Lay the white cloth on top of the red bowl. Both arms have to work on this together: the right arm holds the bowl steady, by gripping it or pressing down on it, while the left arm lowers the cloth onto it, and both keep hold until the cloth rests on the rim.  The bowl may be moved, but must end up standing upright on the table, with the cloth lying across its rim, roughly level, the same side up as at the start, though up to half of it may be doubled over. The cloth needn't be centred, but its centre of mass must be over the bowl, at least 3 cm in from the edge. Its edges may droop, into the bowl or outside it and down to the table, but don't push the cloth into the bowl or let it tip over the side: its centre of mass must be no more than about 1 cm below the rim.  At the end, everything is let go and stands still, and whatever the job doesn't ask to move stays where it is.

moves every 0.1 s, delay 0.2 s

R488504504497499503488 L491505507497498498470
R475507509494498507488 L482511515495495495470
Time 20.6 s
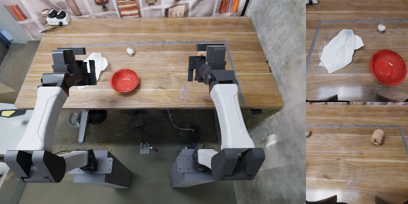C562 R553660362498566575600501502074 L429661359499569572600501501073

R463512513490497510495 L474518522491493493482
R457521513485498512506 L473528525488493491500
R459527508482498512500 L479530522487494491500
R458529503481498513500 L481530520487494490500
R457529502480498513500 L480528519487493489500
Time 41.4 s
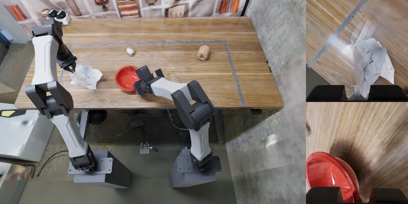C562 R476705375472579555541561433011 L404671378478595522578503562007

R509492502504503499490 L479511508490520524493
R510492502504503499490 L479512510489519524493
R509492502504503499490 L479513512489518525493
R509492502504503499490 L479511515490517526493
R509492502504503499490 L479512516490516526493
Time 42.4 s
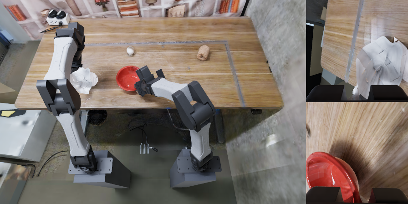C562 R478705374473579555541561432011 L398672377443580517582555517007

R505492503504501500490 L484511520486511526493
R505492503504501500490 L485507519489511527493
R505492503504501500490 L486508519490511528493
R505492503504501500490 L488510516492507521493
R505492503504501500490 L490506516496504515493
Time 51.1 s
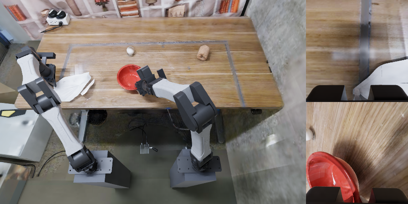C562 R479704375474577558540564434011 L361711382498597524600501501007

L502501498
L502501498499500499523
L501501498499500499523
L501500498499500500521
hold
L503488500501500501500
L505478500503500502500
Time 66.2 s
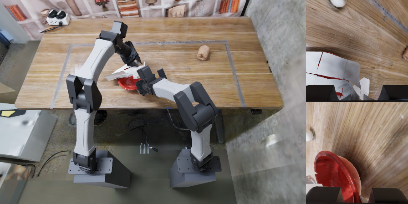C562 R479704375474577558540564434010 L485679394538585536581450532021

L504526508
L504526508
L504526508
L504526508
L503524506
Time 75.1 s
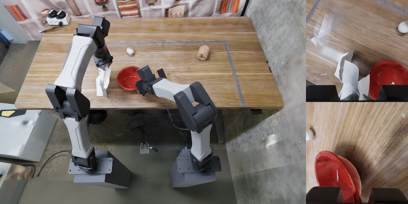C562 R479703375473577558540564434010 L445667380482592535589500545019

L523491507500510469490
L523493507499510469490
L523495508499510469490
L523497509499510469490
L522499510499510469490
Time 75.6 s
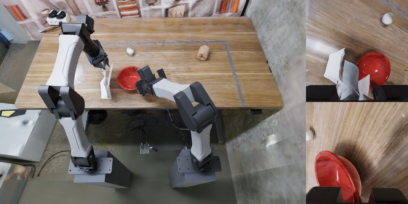C562 R479703375473577558540564434010 L447665380511594533588475541019

L522503512498510469490
L520506512497510469490
L520507512497510469490
L517505511499508476490
L515503510500506483490
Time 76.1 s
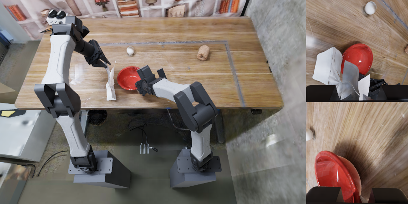C562 R479703375473577558540564434010 L450663380542586529578449537019

L513503509501504489490
L511504509501503492490
L509506509501502494490
L508507509501502494490
L507508509500502495490
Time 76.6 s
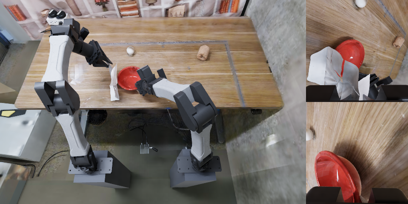C562 R479703375473577558540564434010 L452663381557578526570437534019

L507507509500502495490
L507507509500502495490
L507507509500502495490
L507507509500502495490
L507507509500502495490
L507507509500502495490
L505506508501501496490
L504502507502501497490
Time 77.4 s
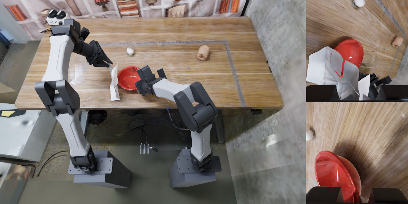C562 R479703375473577558540564434010 L453663381559577525569436534019

L502498504
L502498502
L501499501
hold
hold
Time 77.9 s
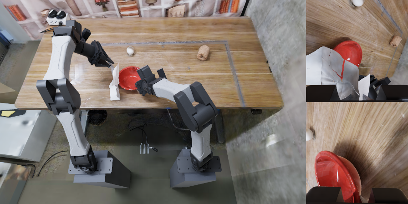C562 R479703375473577558540564434010 L454665383561575525568434533019

L510500509500498500490
L519501517500497499490
L526504525500495499490
L533506529500494499490
L536509528499493499490
L534512529499491500490
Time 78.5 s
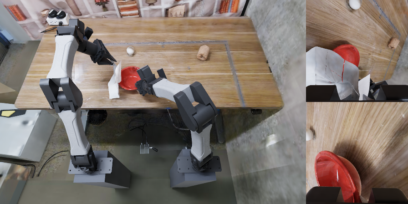C562 R479703375473577558540564434010 L458666387562574526566433533018

L530516529500490501490
L529519530500490502490
L527522528501491503490
L524524525501492503490
L518520520501492503490
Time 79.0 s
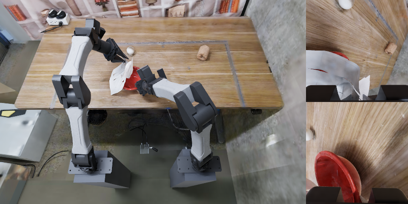C562 R479703375473577558540564434010 L469671395563573528563432537018

L514519516501493503490
L511521512500493503490
L509523510498494504490
L509521508498495504490
L507516507499496503490
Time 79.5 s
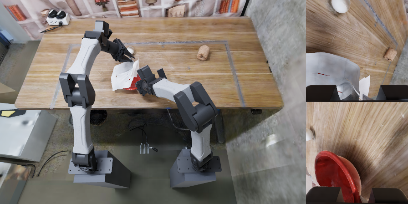C562 R479704375474577558540564434010 L477677401561573532562431538018

L506514506499496503490
L505515505499496503490
L506518504498496503490
L506520503497496504490
L506519502497496504490
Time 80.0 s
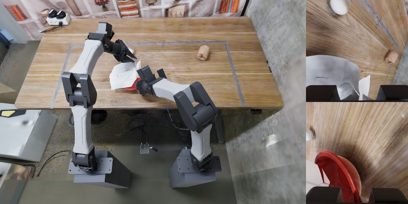C562 R479704375474577558540564434010 L479680403560573534562431538018

L504516501497496503490
L503514501497497503490
L502512500497497503490
L501511500497497503490
L501510501498497503490
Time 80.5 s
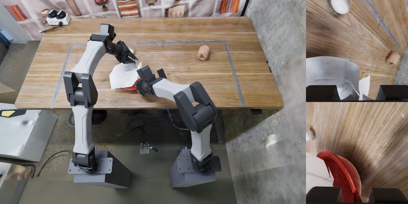C562 R479704375474577558540564434010 L480682404559573534562432539018

L501510501498497503490
L501510500498497503490
L501510500498497503490
L501510500497497503490
L501510500497497503490
L501510500497497503490
L501510500497497503490
L501510500497497503490
L501509500497497503490
L501508500498497503490
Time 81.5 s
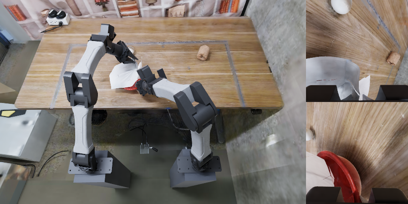C562 R479704375474577558540564434010 L480683404559573534562432539018

L501506499498498502490
L501504499
L500504499
L500504499
L500504499
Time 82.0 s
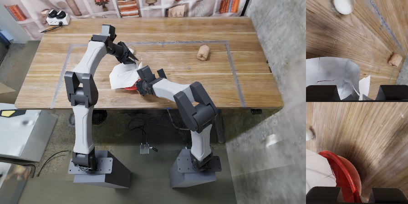C562 R479704375474577558540563434010 L480684404557574534563433541018

L500504499
L500504499
L500504499
L500504499
L500503499
L500503499
L500503499
L500503499
L500503499
L500502499
L500502499
L500502499
L500502499
L503501500499500500524
L507500502499500500524
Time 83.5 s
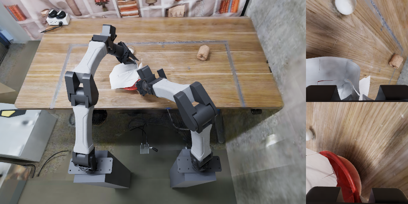C562 R479704375474577558540563434010 L481685404556575534563434541018

L507497502500500500523
L505491501
R500499501500500500529 L498478497
R500498501500500500529 L492468496
R500497500500500500526 L485457490501499500500
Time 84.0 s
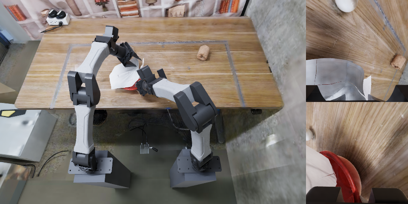C562 R479704375474577558540563434011 L483687404556576533563435542042

R500498499500500499505 L479450485502499501500
R501500498 L478450481
R502499498 L473442475503499502531
R502498498 L470433473506499503531
R503497498 L469428471508500503520
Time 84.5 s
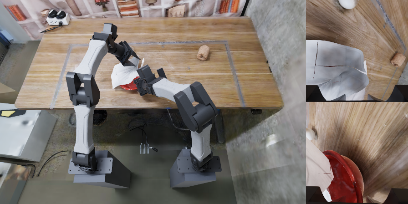C562 R478703376473576559539565435039 L482683402555578531564437545042

R503493496 L469432467507500504500
R505489494 L469440463505500505500
R505490493 L474455469504500505500
R509480486497500498500 L481466477503501503500
R513471480497500498500 L487476484503501502500
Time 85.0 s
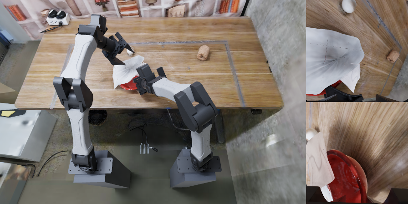C562 R478701377472575560539566436039 L473665393550579534566439544074

R520465474497500498500 L490481487
R526463471497500498500 L490481489503501501500
R528475470495500497500 L491480490503501500500
R537493468492500494521 L491480490503501500500
R543510468490500493521 L491479490503501500500
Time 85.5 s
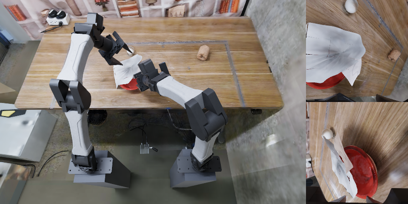C562 R480684374470570564536571439039 L471663391549580534567441544074

R544519468488499492512 L491479491504501500500
R538520469488498492500 L492479491504501500500
R530517472490497493514 L492479492504501500500
R525517473490497494514 L492479492504501500500
R523519475490497495508 L492479492504501500500
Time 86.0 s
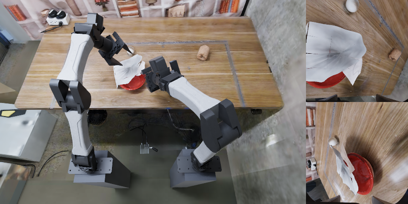C562 R491678371472570565534571438064 L471663390549581533567441545074

R521520477490497495500 L492479492504501500500
R520520477491497495500 L492479492504501500500
R518520476491497495500 L492479493505501500500
R518518476491497495500 L494479495505500499500
R518518478491497496500 L497483497504500499500
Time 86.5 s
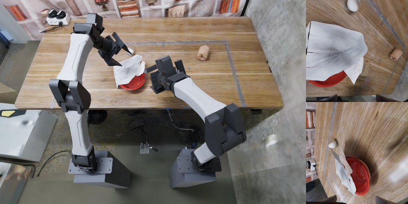C562 R496677370472571565535570438075 L470663390548581532568442545074

R515519479491497496500 L500491498
R512521478491498495500 L501496499
R509521478491497495500 L501497499
R508521478491498495500 L501497499
R508520478491498496500 L501496499
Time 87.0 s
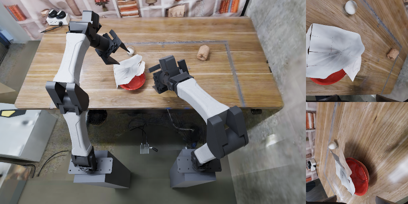C562 R499676369472571565535571439075 L468659389548580535568440543074

R508520479491498496500 L501497499
R508520479491498496500 L501497500
R508520479491498496500 L501497500
R508520479491498496500 L501496500
R508520479491498496500 L501496500
R507518481492498496500 L501496500
R505512487494498497500 L501497500
R504506493496499498500 L501497500
R502503497 L501497500
R502501498 L501497500
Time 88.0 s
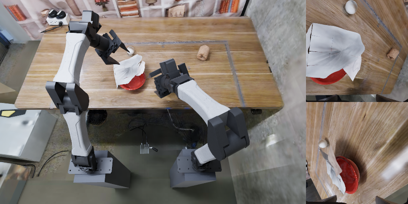C562 R501680364473576560539565435075 L468659388548580535568440543074

L501497500
L501497500
L501497500
L501497500
L501497500
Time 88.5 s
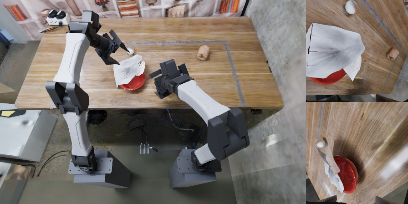C562 R501681364474577558539564434075 L468659388548580535568440543074

L501498500
R501499501 L501498500
R500498501
R500498502
R499498501
R499498501
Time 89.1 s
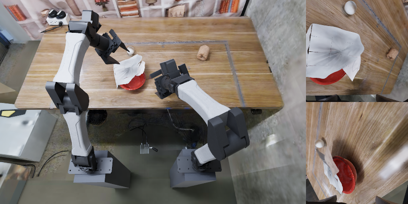C562 R502681363474577558540563433075 L468658389548580536568440543074

R499498501
R486501504501502500472 L489505506501498502475
R473503507501505500472 L478510512501494504475
R467507511501507500485 L467516518501491507487
R463510516501509500507 L460523523500489510508
R471511520501511500500 L460527524500489512500
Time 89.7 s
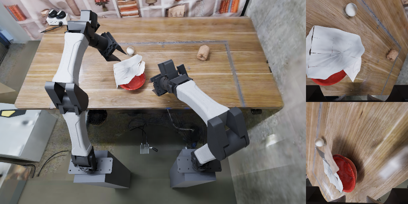C562 R498682362474577558540563433044 L466658389547580537567440544045

R474511523503512500500 L462534526498489514500
R475511525504512501500 L463540527496489514500
R474511525505511501500 L463545528494489515500
R476513526505510502500 L463553525492488515500
R478512526506509502500 L464555521491488514500
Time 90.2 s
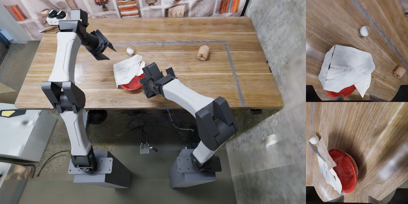C562 R488688364479580556537560429046 L452662396532584544568447551049

R482509524506508502500 L469551515491490512500
R485504521506507502500 L474548514492491511500
R488499518506505503500 L478545513493492510500
R489496516506504503500 L482543513494493508500
R490496515506504502500 L485540513495493507500
